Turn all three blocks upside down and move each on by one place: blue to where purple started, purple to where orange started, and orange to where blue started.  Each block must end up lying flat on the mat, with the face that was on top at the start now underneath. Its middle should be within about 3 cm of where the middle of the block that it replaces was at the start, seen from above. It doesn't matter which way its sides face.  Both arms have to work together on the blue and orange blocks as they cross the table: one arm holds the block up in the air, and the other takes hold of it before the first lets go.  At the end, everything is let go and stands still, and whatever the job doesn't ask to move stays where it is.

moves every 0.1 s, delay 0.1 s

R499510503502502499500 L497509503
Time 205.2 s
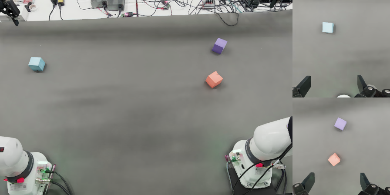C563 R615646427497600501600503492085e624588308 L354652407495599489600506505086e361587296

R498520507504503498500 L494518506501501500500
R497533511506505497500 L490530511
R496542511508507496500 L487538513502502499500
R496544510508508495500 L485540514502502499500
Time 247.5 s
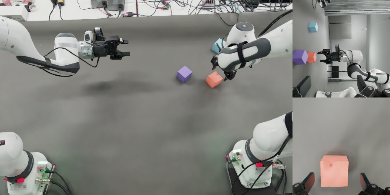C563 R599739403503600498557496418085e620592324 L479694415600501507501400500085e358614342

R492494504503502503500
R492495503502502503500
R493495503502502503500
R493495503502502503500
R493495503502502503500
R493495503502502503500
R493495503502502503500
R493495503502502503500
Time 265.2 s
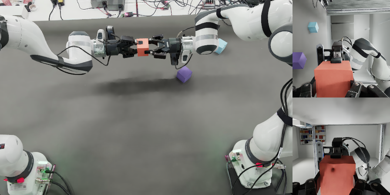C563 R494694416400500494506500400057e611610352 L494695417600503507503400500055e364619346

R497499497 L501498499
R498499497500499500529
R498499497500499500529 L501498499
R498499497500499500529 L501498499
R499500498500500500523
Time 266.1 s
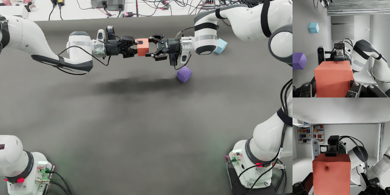C563 R494693415400500493507500400085e611609351 L493696419600504508503400501055e365619346

R550510498504498487500 L446500494500502506490
R543511494505497484500 L443502491501503509490
R536513493504496482500 L443504487501504511490
R530515493504497480500 L444505486500505512490
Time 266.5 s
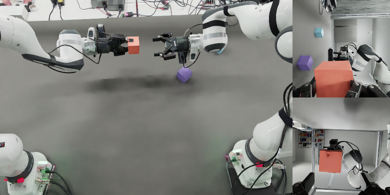C563 R504694416401509492508506401085e614606347 L480697422599508510508400502055e361615343

R526517494504497479500 L444507485500505513490
R524518495504497478500 L443508486500504513490
R523518495504498478500 L444509486500504514490
R522518496505498478500 L444510486500504514490
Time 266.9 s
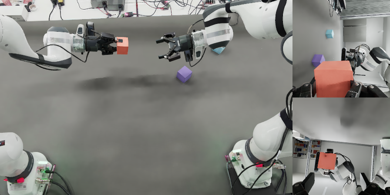C563 R509697414404525490513511401085e614601342 L466699423598520510520402502055e358610338

R522517497505498478500 L444511487499504515490
R522517497505498479500 L445512488499504515490
R523517498505499479500 L445513488499503516490
R523517499505499479500 L445513489499503516490
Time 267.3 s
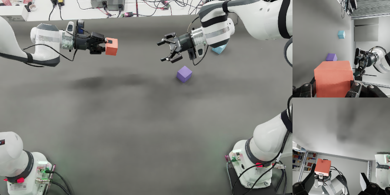C563 R511701412410542489519515403085e613599337 L451702424594532509532405503055e357605333

R524516499505499479500 L446514489499503516490
R524515499505499479500 L445515489499503517490
R524515500505499479500 L445516490499503517490
R524514500505500479500 L445516490499502517490
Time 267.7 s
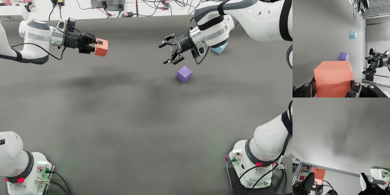C563 R514704410419558489525518405085e611597332 L437706425589545508545411503055e356602329

R523514501506500479500 L445516491499502517490
R523514501506500479500 L444517491499502517490
R523513501506500480500 L445517491499502517490
R524513502507500480500 L445517491499502517490
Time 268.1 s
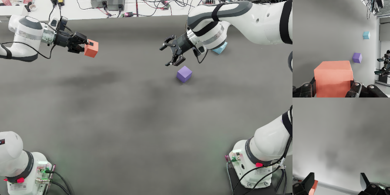C563 R517708409431572491532519407085e610595329 L423709427581558507558418504055e355601327

R524512502507500480500 L444516491499502517490
R524512503507500481500 L445516491498502517490
R523511503507500481500 L445516492498502517490
R523511503508500481500 L445516493499501517490
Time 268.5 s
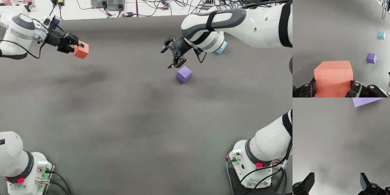C563 R520712407445583495539520410085e609594326 L408713428572569506569428505055e355600326

R523510503508500481500 L447515494499501517490
R522510503508500481500 L447515495499502517490
R522509504508500481500 L447515495498502517490
R522508504508501482500 L448514496498502517490
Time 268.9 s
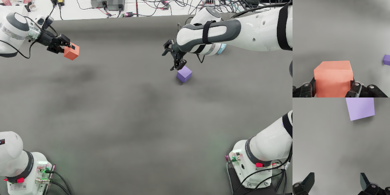C563 R524715406461592499545519413085e607594324 L394717428561579506579439506055e354599325

R521508505508501482500 L448515497498502516490
R521508504509500482500 L448515497499502516490
R520508504509500483500 L448516498499502516490
R520508504509500483500 L448517498498502517490
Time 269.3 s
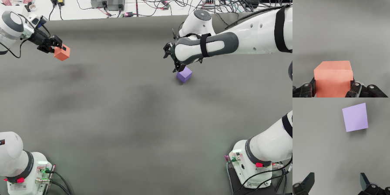C563 R527718405478597505551516415085e606594323 L379721429549587506587451506055e353599325

R520508504509500483500 L448517499498502517490
R520508504508500483500 L449518500498502516490
R520508504508499483500 L449520500498502516490
R520509504508499482500 L448522501497502516490
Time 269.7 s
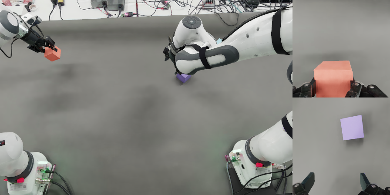C563 R530721404493599514556515418085e605594322 L365723430535594506593465507055e353600325

R519509505508499482500 L448524502497502516490
R519511506507500482500 L449527503497502516490
R517512507508500482500 L449529504497502516490
R516513510508499482500 L450530503497502515490
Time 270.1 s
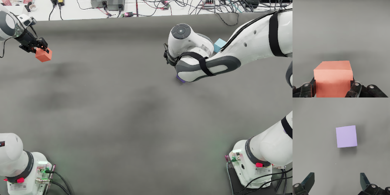C563 R535723401509597521561511421085e603594321 L351727431521598505597479508055e352601327

R515514512508499481500 L452534503497502514490
R515516514509499481500 L453538502497502514490
R514516516509499482500 L455540502497502514490
R510513517507500487500 L468532500497502510490
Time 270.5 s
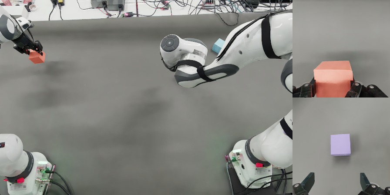C563 R539726399524593528565506424085e600595322 L338733433508600504599491508055e351604331

R512517519507500488500 L478533499497502507490
R515518522508500487500 L484532497497502505490
R517520522508500487500 L486533496497502505490
R515520520507500488500 L487532495497502505490
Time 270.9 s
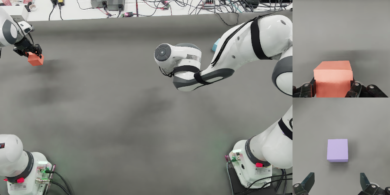C563 R542730400534588532567502425085e596597324 L333741434504600503600496508055e351608335

R510516519506500491500 L488526495497502504490
R508513520506500493500 L489522495498502504490
R508510521506500495500 L489518495498502503490
R508509521505501496500 L489516494497502503490
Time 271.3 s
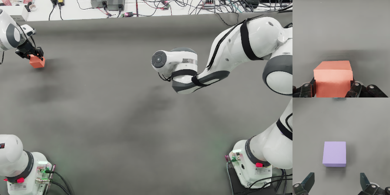C563 R544735401540585535567499426085e592600327 L333746434502600503600497509055e350610338

R508509520505501497500 L490516493497502503490
R508509520505501497500 L490517494497502503490
R507510520505500497500 L490517494497503503490
R506509518505500498500 L490516494497503503490
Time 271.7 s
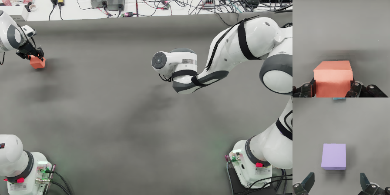C563 R546737402541584535567498426085e591601328 L332747434502600503600497509055e350611338

R504507517505500498500 L491514494497503503490
R502506517505500499500 L491512494498503503490
R501505516504500499500 L491511493498503503490
R501504516504500499500 L491511493498503503490
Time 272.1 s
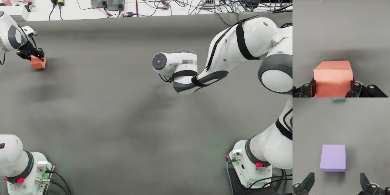C563 R547738403542584536567498426085e591601328 L332748434502600503600497509055e350612339

R501504516504500499500 L491511492497503503490
R501504516504500499500 L491511491497503503490
R501504516504500499500 L491511491497503503490
R501505516504500499500 L491511491497502503490
R501505513503501499500 L491511491497502503490
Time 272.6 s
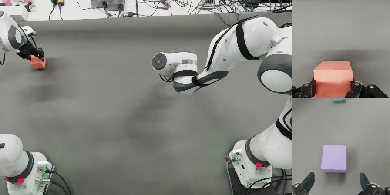C563 R547738404542583537567498426085e591601329 L332748434502600504600498509055e350612339

R500505509 L491511491497502503490
R499503506 L491511491497503503490
R500501505 L491511491497503503490
R500500504 L493510492497502502490
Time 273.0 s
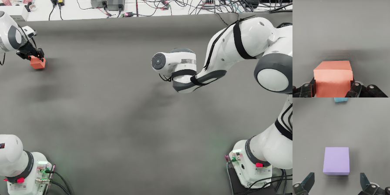C563 R547739406543583537567499426085e590602330 L332749434501600503600498508055e350612339

R501500504 L494508493498502502490
R501500504 L494507494498501502490
R501500504 L494507494
R501500504 L494507494
R501501503 L494507494498502502490
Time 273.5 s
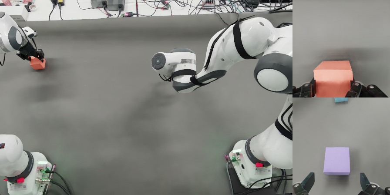C563 R547739406543582537567499426085e590602330 L332750434501600503600499508055e350612339

R501501502 L494507494498502502490
L494507494
L494506494
L494506494
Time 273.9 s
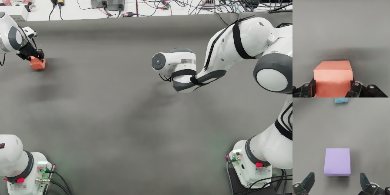C563 R547739406543582538567499426085e589603330 L331750434501600503600499508055e350612339

L495506495
L496505496
L496504496
L496504496
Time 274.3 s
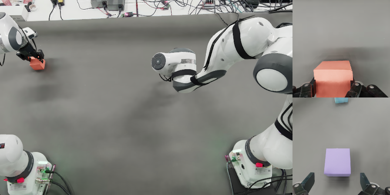C563 R547739407543582538567500426085e589603330 L331750433500600502600499507055e350612340

L496504496
L496504496
L496504496
L497503497
L498502498
hold
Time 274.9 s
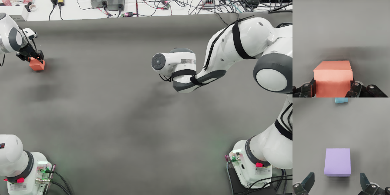C563 R547739407543582538567500426085e589603330 L330751432499600501600500506055e350613340

hold
hold
hold
R504505504 L500500499500500499530
R508511508 L500501499500500499530
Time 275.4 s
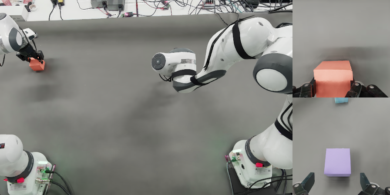C563 R547739407543582538567500426085e589603330 L330751432499600501600501506055e350613340

R514523513 L500501499500500499530
R517533516 L500500499500500499524
R515534515 L501489499500500499512
R512531513 L501477499
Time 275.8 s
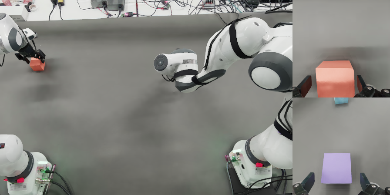C563 R552744410544581539567499426085e588605333 L330751432499600501600501506084e350613340

R506520509499500502460 L501463499
R501510505500500502460 L502450496
R499504503500499502460 L502443494
R498500501500499502460 L502453492
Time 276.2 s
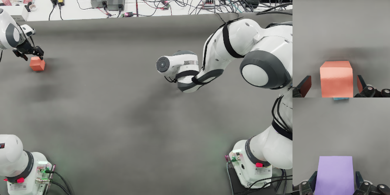C563 R554750413544581539567499426063e586608336 L330744434499600502600500506085e350610338

R499500500499500502460 L502459491
R499500499499500502460 L501466490
R499501499499500502460 L501471490
R499501499499500502460 L501473490
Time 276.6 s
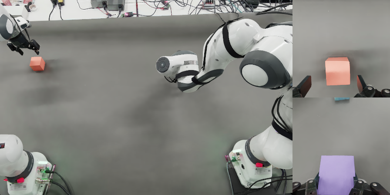C563 R554750413544581539567499426055e586608336 L330733434500600502600500506085e351606333

L502475491
L502479492
L502481492
L502483492
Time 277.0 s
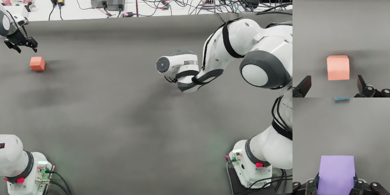C563 R554750413544581539567499426055e586608336 L330727434500600502600500506085e351604330

L502483493
L502483493
R501500498 L502483493
R501500497 L502485493
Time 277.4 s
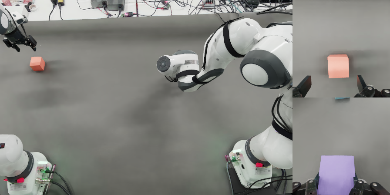C563 R554751414543581539567500426055e586608337 L330725434500600502600500507085e352603329

R501499497 L502488493
R500499497 L502490493
R500499497 L501492493
R501499497 L501492493
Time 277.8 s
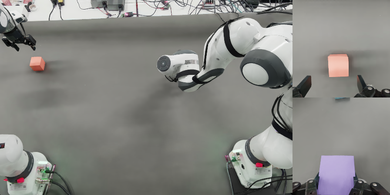C563 R554751414543582539567500426055e586608337 L330723434500600502600500507085e352602328

R501499497 L501493494
R501499497 L501494495
R501499497 L502495495
R501499497 L502496495
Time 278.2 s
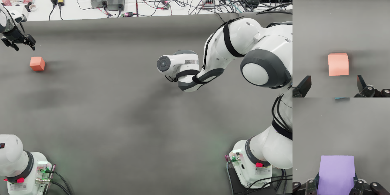C563 R554751414543582539567500426055e586608337 L330723433500600501600500507085e352602328

R501499497 L501496496
R501499498 L501497496
R501499498 L501497496
R501499498 L501497496
R501499498 L502497496
R501499498 L502497496
R502499498 L502498496
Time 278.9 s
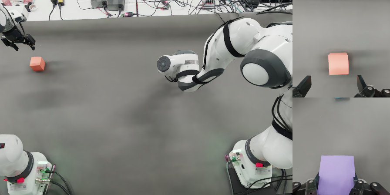C563 R554751413543582539567500426055e586608337 L330722433500600501600500507085e352602328

R502499498 L502499497
R502499499 L501500497
R502499499 L501501497
R502499499 L501501497
R502499499 L502501497
R502499499 L502501497
R502499499 L502501497
R502499499 L502501497
R502499499 L502501497
R501487499 L502500497
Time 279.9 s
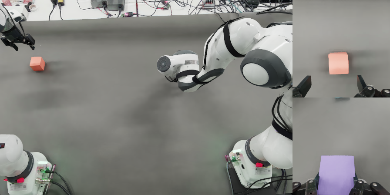C563 R554751413543582539567500426055e587608337 L330722433500600501600500507085e352601327

R501475500 L502500498
R507460498496501506490 L501499499
R513449496493503511490
R520454493489505518490
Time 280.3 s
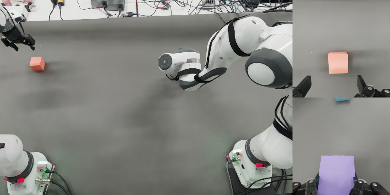C563 R554746413541583538567500426055e590605335 L330722432500600501600500507085e352601327

R524463492488505522490
R525477490487505524490
R524488489486505525490
R520495489486505525490
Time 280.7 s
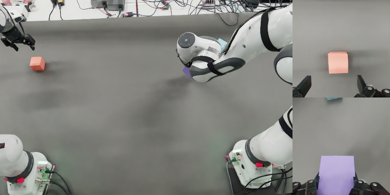C563 R563735412525594524564502423055e603597329 L330721432500600501600500507085e352601327

R518497491487505524490
R517497493488506524490
R516496495488506524490
R516495497489506524490
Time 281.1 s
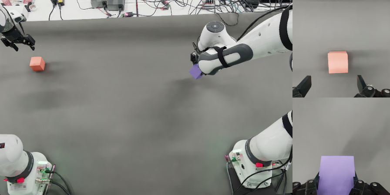C563 R571736409502600506559504420055e611594326 L330721432500600501600500507085e352601327

R517494498489506524490
R517493497488505524490
R516492497487505524490
R514491499486505525490
